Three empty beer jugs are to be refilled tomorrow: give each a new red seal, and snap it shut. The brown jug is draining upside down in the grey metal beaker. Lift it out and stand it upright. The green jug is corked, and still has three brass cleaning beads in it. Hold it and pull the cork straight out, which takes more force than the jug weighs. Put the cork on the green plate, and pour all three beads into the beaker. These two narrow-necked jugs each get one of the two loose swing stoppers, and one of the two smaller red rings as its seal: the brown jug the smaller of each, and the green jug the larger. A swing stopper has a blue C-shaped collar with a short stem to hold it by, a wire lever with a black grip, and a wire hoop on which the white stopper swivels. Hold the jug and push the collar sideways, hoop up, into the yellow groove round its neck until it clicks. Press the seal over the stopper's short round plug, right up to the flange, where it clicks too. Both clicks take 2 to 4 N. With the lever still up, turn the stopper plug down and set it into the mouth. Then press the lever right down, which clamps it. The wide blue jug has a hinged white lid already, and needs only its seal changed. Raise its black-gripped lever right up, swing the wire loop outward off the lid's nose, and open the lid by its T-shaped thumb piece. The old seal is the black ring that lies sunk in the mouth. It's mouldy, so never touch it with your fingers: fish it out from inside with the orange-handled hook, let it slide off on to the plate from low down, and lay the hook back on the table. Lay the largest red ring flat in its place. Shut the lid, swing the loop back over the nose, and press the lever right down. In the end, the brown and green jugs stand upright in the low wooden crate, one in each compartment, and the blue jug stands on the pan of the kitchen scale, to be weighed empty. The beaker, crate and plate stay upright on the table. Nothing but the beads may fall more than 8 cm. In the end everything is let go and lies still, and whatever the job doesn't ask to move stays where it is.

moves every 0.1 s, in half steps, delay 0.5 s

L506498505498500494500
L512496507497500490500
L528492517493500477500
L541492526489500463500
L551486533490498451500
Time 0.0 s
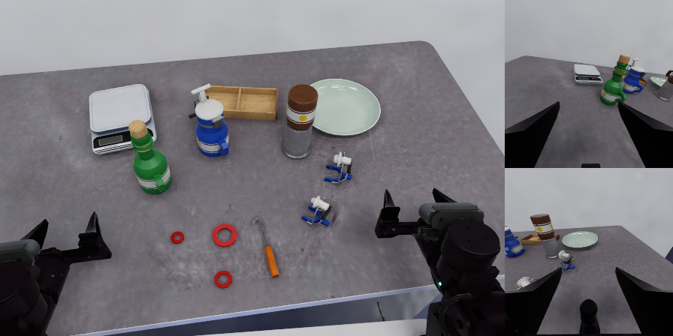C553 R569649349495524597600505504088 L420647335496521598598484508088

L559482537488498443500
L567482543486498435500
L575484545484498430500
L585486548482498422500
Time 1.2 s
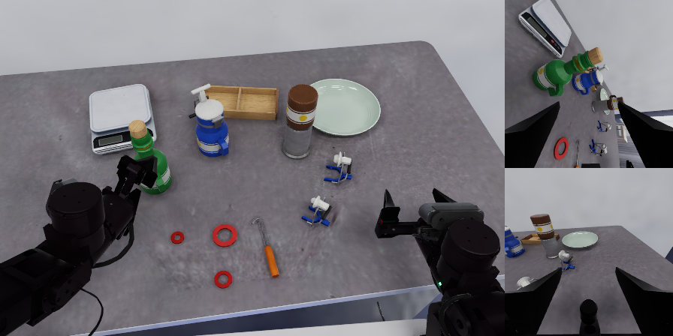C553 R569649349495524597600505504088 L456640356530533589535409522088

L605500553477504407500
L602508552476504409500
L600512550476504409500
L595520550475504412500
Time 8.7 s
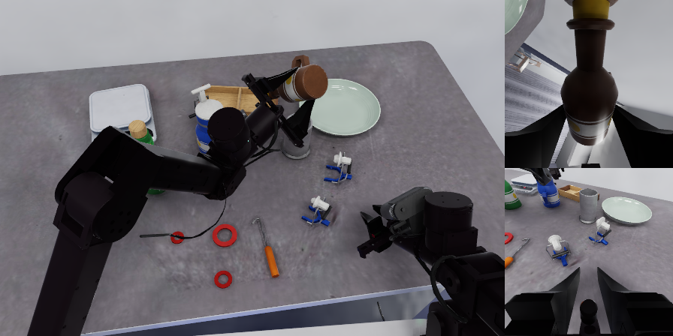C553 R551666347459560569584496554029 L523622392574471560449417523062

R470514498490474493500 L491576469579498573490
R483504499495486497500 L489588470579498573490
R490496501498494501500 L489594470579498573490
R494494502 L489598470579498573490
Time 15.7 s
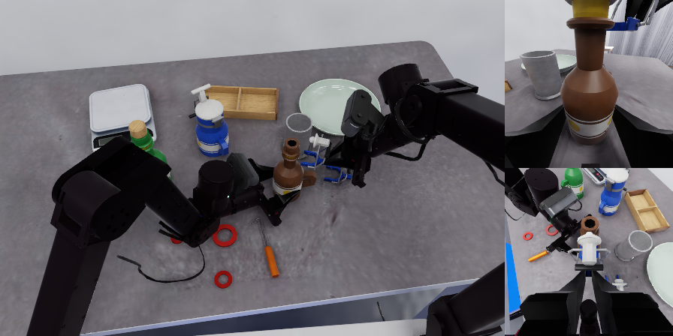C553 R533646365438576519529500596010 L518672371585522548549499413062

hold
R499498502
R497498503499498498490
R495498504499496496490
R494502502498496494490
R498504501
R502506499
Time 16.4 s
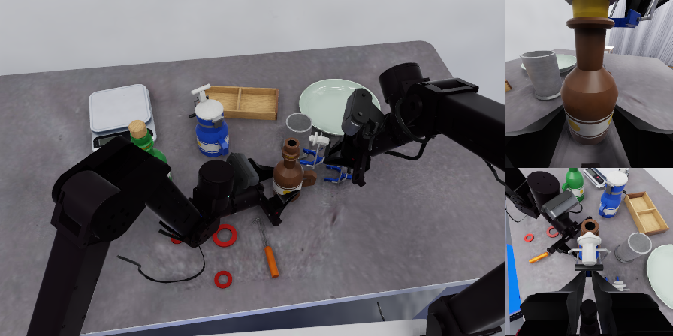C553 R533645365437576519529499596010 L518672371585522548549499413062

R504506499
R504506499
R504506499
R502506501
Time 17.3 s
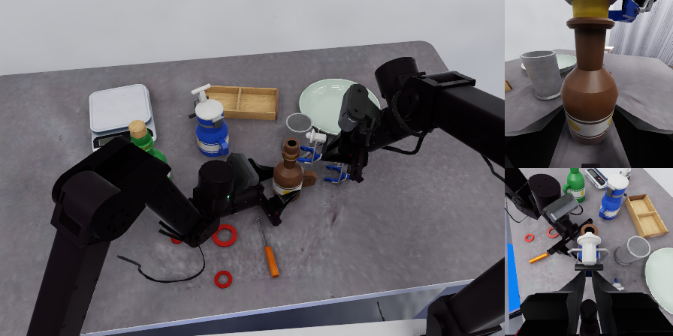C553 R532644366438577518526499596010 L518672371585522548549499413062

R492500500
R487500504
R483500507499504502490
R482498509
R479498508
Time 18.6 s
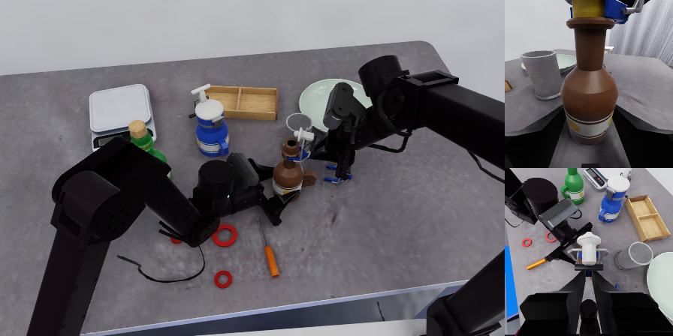C553 R526645367439577518528499596010 L518672372585522548549499413062

R490494501 L503500495
R494498500502498506490 L503500495
R499498498502498506490 L503500495
R503500497502498506490 L503500495
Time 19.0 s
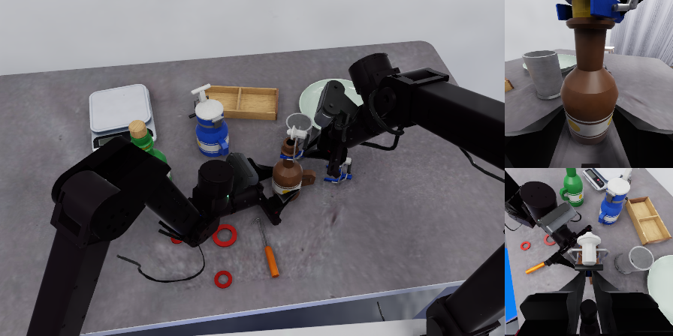C553 R523644369440578518528499596010 L518672372585522549550499413062

L503500495
L503500495
hold
hold
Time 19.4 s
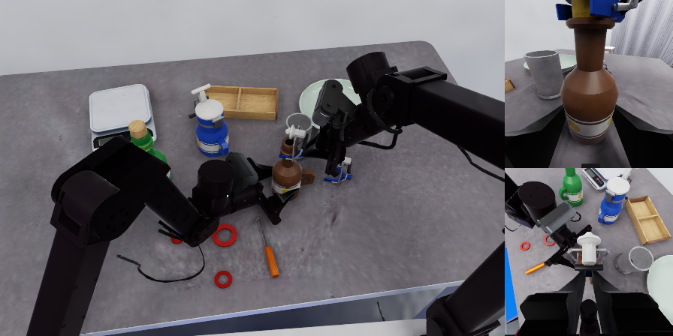C553 R523644369440578518528499596010 L518672372585522549550499413062

hold
hold
hold
R498500501500500500520 L502500499498500501527
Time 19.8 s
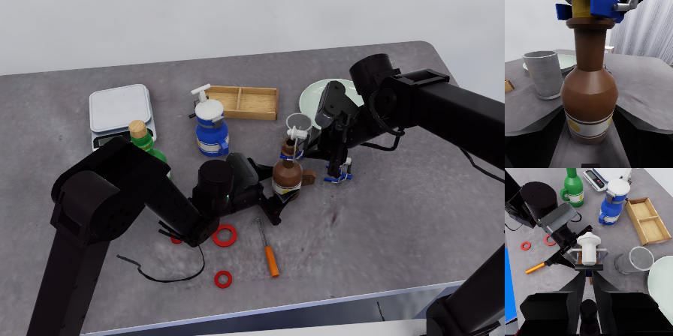C553 R524645368439577518528499596010 L518672372585522548550499413062

R498500501500500500520 L502500499498500501527
R498500501500500500515 L500502500500500500523
L490510509499494502506
L490508509499494502500
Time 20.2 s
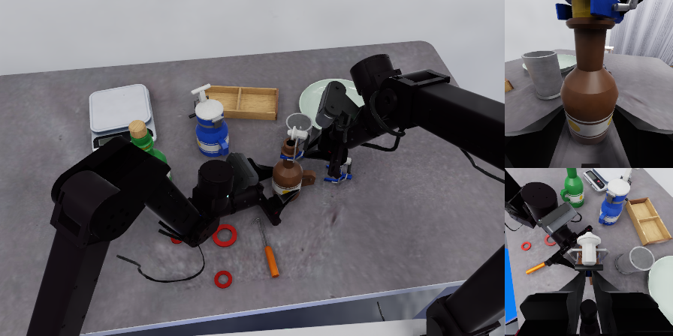C553 R524645368439577518528499596010 L518672372585522548549499413062

L492508509499494502500
L493506506
L497506503
L498504501
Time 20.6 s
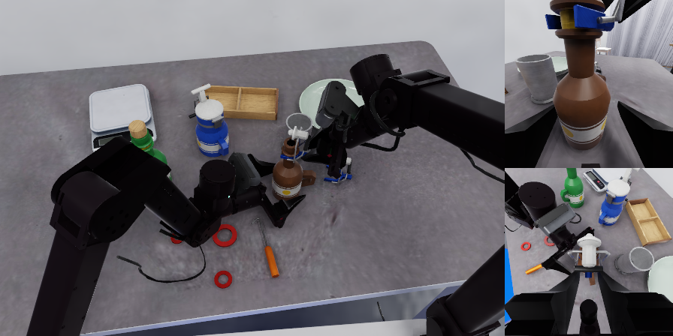C553 R524645368439577518528499596029 L519671370586521546547499412087

R506494498 L493502496
R512488497 L487498491
R519474494505500517500 L468492482
R521464494512498534500 L454484476
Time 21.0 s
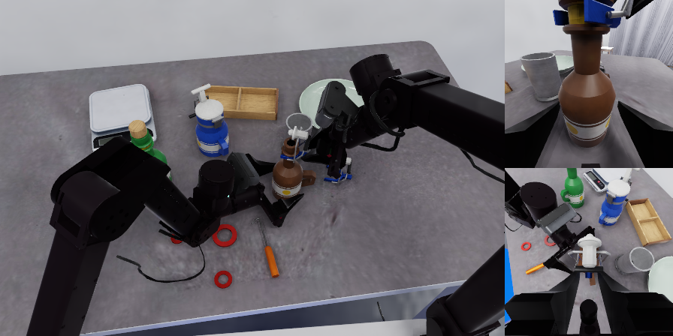C553 R523645368439577518528499596029 L518671372585522548549499413087

R517466495516498547500 L444482470502506506460
R510470497517496553500 L443482467500508515460
R504470499517496553500 L450486471500512527471
R501468502519498551500 L457496473496514537489
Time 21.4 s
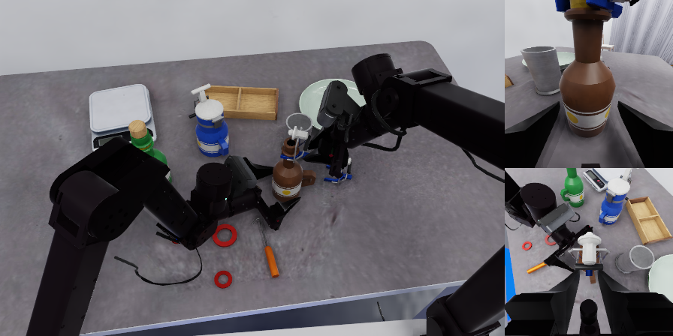C553 R525643368436575519528500596029 L515673369584524548550498413087

R499472502517498543500 L459500472495516541500
R499474504515500537500 L458504470493516541500
R497480505511500532500 L458504470494518543500
R497482505510500528500 L456504471492518546500
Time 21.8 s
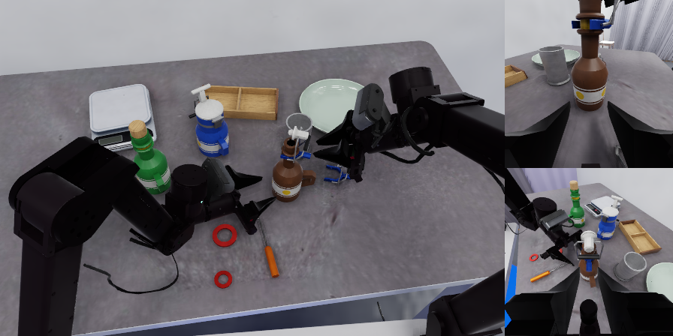C553 R528639367416549524528501596029 L504670364583531546548502412048

R499486504509500524500 L450504471493516548500
R499486504509502523500 L447504469492516550500
R499488504506502521500 L445506468492518552500
R499486504506502519500 L445506468493518554500
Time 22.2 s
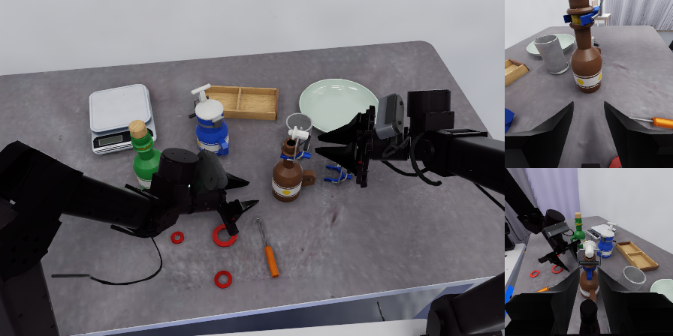C553 R528636367407527526528501596029 L497668361577550539540509409045

R499488504506502519500 L444506466491520555500
R501488504507502519500 L446506465491520555500
R501490502507502517500 L447508467491520555500
R501488502504502515500 L449512467491520555500
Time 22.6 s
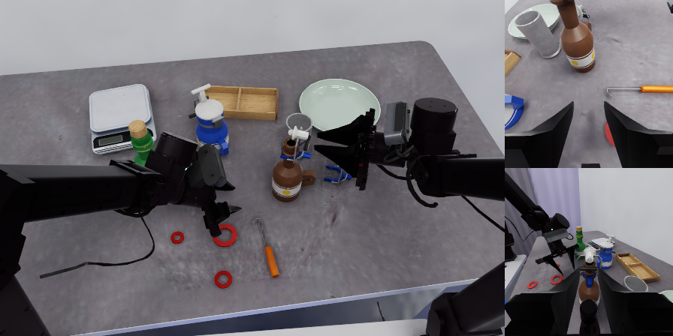C553 R527634367404509527527501596029 L487668356559576529526516405045

R501492502503502510500 L449512469491518555500
R501494502 L450512471490518553500
L450512473490518553500
L450512473491518555500
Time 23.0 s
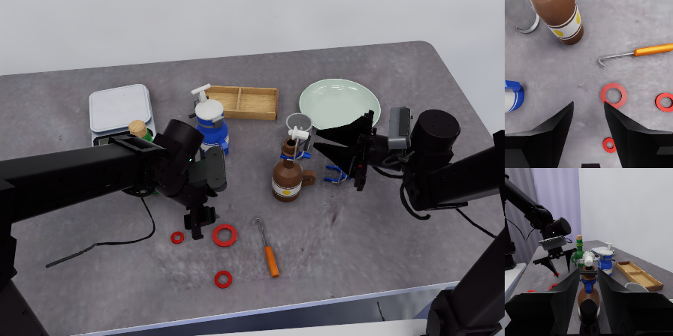C553 R527633367404497527527500596029 L477669352532593520510518402045

R503502503 L452510472492518552500
R503502503 L453508474492518550500
R503502503 L463504479493514540500
R503502503 L473502485494510529500
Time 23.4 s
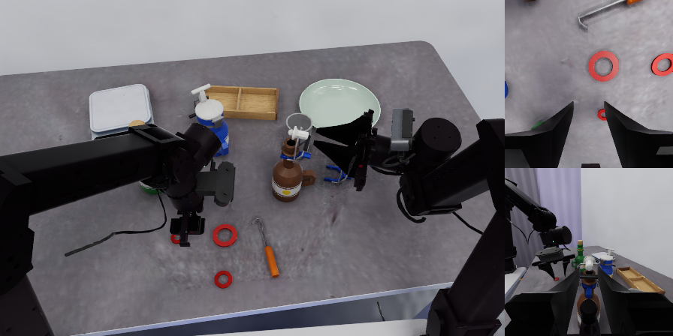C553 R527632367404493526526500597029 L467672348500599513494513401045

L487498489496506514500
L494498493497502505500
L498498494
L500496494
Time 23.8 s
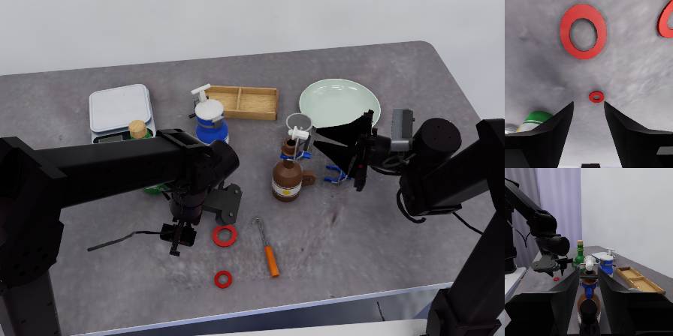C553 R527632367404493526526500596029 L460674344471595511481505402045

L500496494
L500496494
L501498496
hold
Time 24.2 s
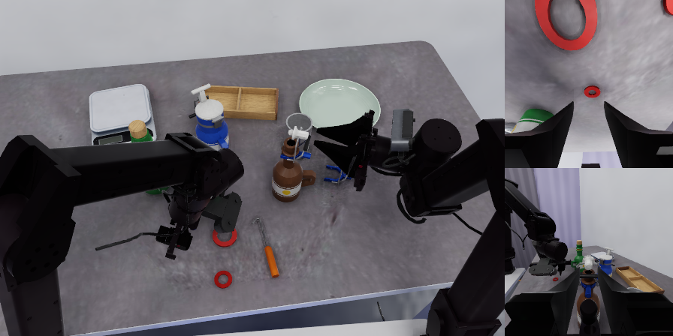C553 R527632367404493527527500596029 L458674344465593511480504402045

hold
hold
L499506498498500501500
L497510497
L497522497
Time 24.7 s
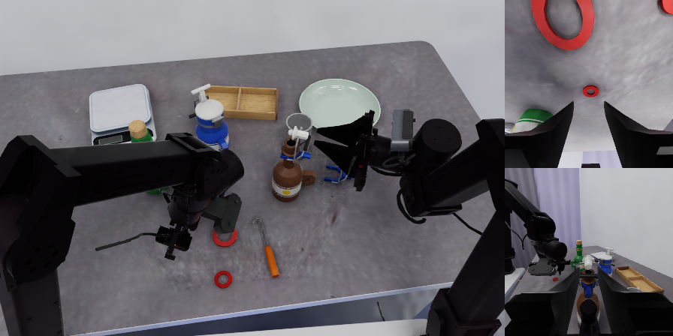C553 R527632367404493527527500596029 L458674343465593510479503402045

L498530499498502501500
L498526501
L501518502
L501514504
L499514502
L499510502500498500494
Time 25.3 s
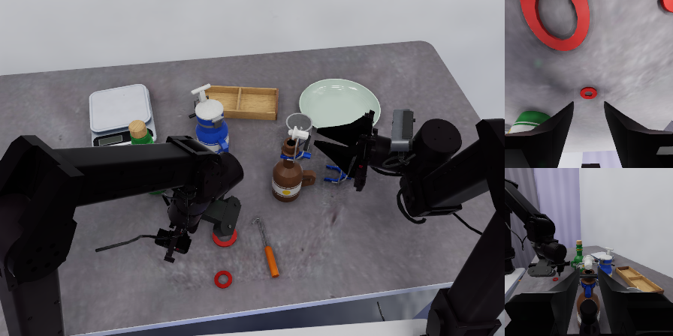C553 R527632367404493527527500596029 L457677342464593509479502402045

L499506502500498500494
L499506502500498500488
L499506502500500500488
L499506504500500500488
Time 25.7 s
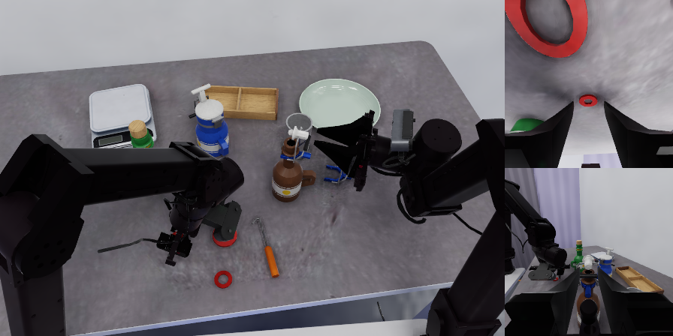C553 R527632367404493527527500596029 L458679342464593510478502402045

L499506504500498500488
L499506502500498500488
L501506502500500500488
L500504500499500498494
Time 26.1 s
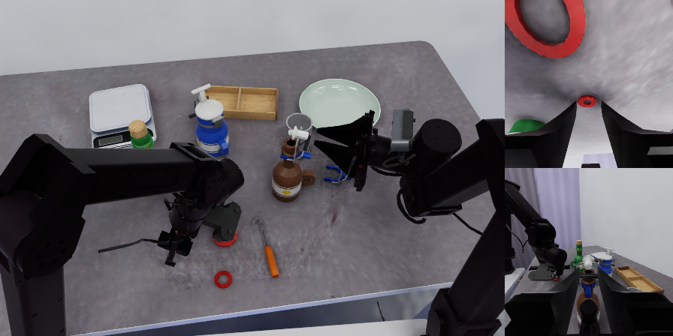C553 R527632367404493527527500596029 L457679342464593509478500402032

L500504500499500498494
L500498500500500500494
L500490500500500500504
L500480500
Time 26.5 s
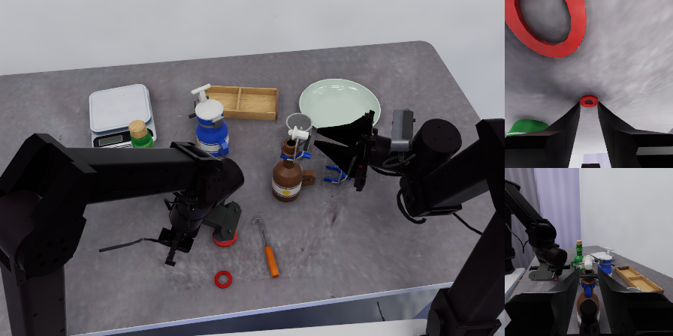C553 R527632367404493527527500596029 L457679342463593509478500402026

L500470500
L498476499
L497488497
L496494495
L497494497
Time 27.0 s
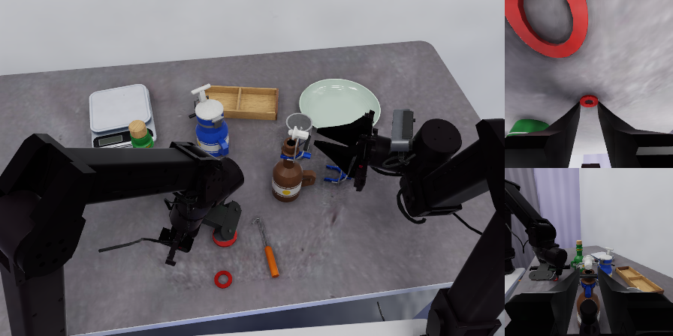C553 R527632367404493527527500596029 L458679343464593509478502402026

L497496497
L499496498
hold
hold
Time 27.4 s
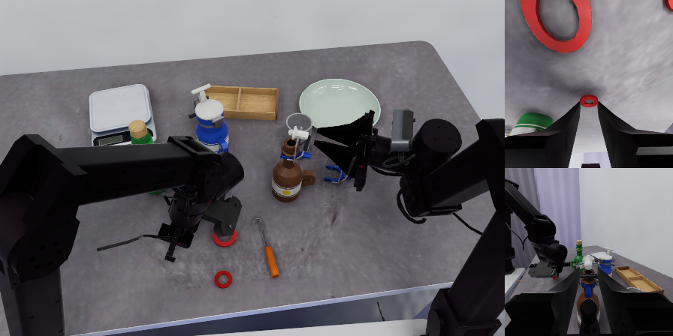C553 R527632367404493527527500596029 L458676343464593510478502402026

hold
hold
R492500502500502500500 L502492501
R486502502498504501500 L502486501501500498500
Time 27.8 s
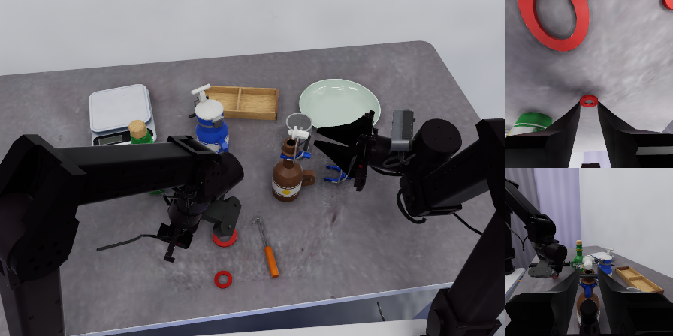C553 R527632367404493527527500596029 L457676342464593509478501402026

R478502504 L517472510497500484500
R475498507 L532464518492500473500
R479496508 L547458526489502462500
R485496506 L555460526485504454500
R491496505502502499494 L562460526484506451500
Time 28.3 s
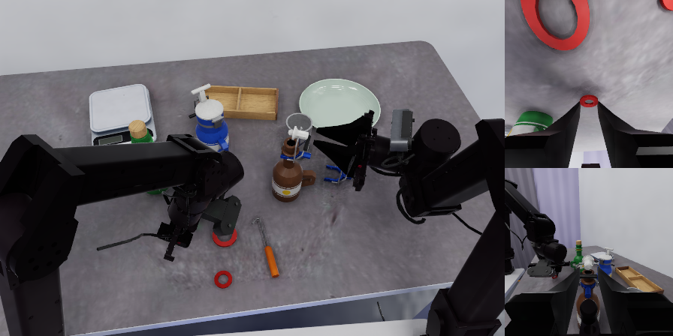C553 R526633368404493528528501596029 L458674343464593509478502402026

R494498502502502499494 L564460527485506448500
R498496501504500499488 L564460527483506449500
R498496501504500499488 L564460527483504449500
R498496499502498499489 L564460527485504446500
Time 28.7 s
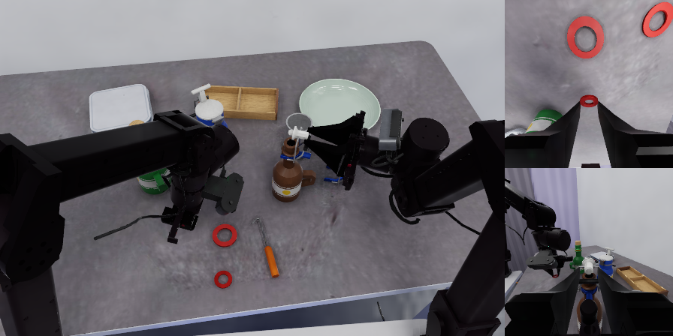C553 R522633368405493529529502596029 L465666348486599505479502402026

R498496499502498499492 L564458527485506446500
R499496498502498499492 L565456529485506446500
R499496498502498499495 L566456527485506446500
R500498500502500499495 L566456527485504446500
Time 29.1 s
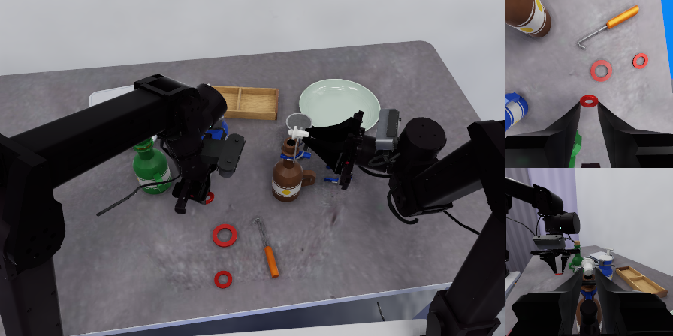C553 R522633369405493530530502595015 L477658354519598496477501403026

R500498500502500499504 L565454529485504446500
L565452529485504446500
L562452528485504446500
L560452528485504448500
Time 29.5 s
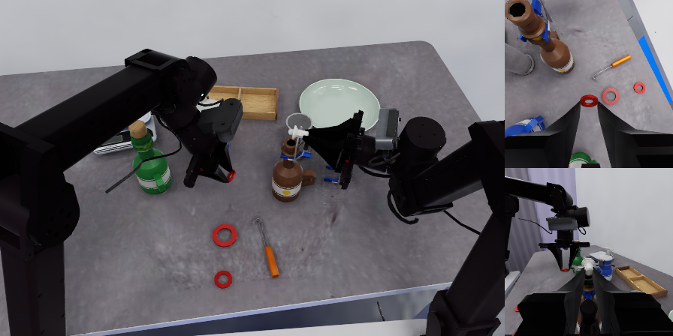C553 R522633369405494530530502595013 L489649361551585487475500403026

L556454530486504450500
L544466523486502460500
L532476518490500472500
L516488512496500485500
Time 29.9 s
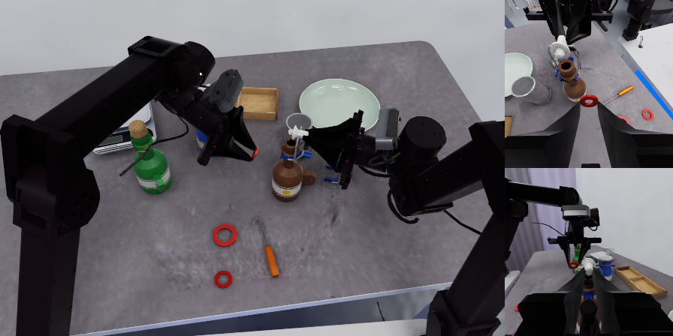C553 R522633369405494530530501595013 L501640367575563479473501404026

L508496506498500492500
L502504501
L503504503
L503502503
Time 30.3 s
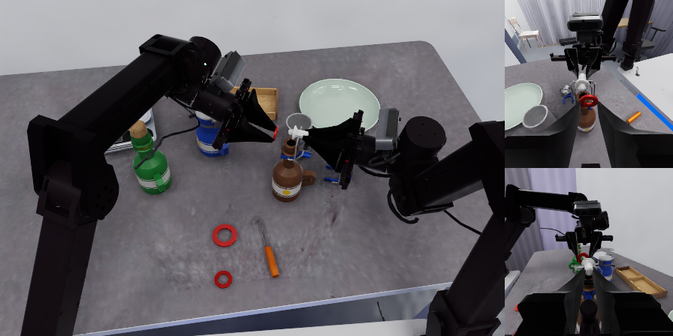C553 R522633369405494530530501595014 L509633371588540474472500404026

hold
L501506502
hold
hold
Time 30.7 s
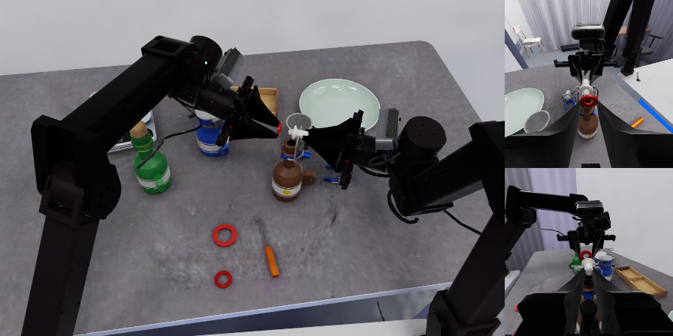C553 R522633369405494530530501595014 L510633371589538474472501404026

hold
hold
L504504501501500504500
L511508501500498506500
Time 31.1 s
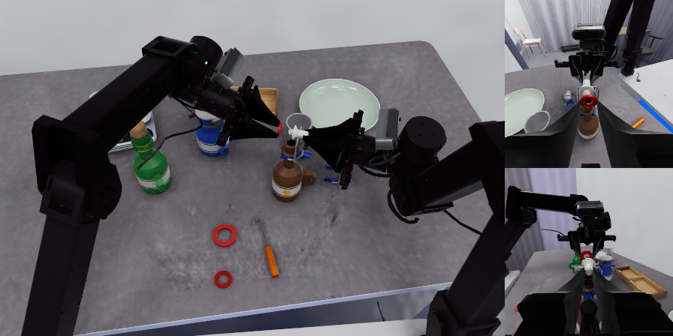C553 R522633369405494530530501595014 L510633371589537474472500404026

L516510497500498506500
L520510496502498506500
L512504499
L504498501
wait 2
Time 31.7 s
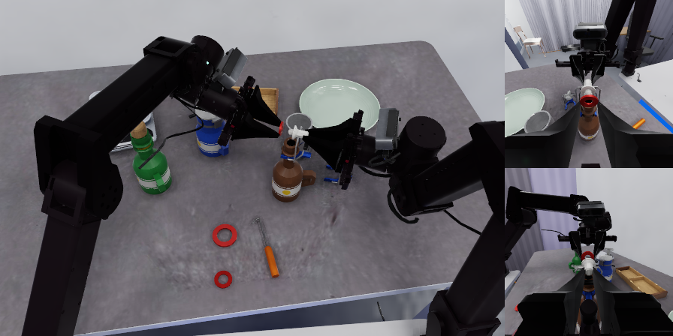C553 R522633369405494530530501595014 L511634372589538474472499404026

hold
hold
hold
hold
